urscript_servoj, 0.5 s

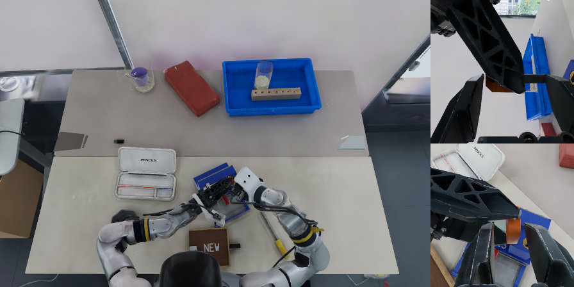R joints -36 -62 -5 -29 66 72 23, 298 -110 185, 54 64 -54, 76 -65 1, 24. L joints -63 40 -74 -23 25 24 4, 294 -104 181, 51 -86 0, -1 -1 -100, 53. Camera 36 -45 1039, 42 -3 -91, -7 -100 0
servoj([-0.6304, -1.0906, -0.0950, -0.5033, 1.1542, 1.2492, 0.4091]) # right
rq_move(179) # right
servoj([-1.0932, 0.6906, -1.2877, -0.3939, 0.4321, 0.4245, 0.0679]) # left
rq_move(91) # left

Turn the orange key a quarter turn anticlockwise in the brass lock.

servoj([-0.6298, -1.0891, -0.0938, -0.5046, 1.1495, 1.2445, 0.4071]) # right
rq_move(255) # right
servoj([-1.0925, 0.6905, -1.2877, -0.3935, 0.4331, 0.4239, 0.0687]) # left
rq_move(126) # left
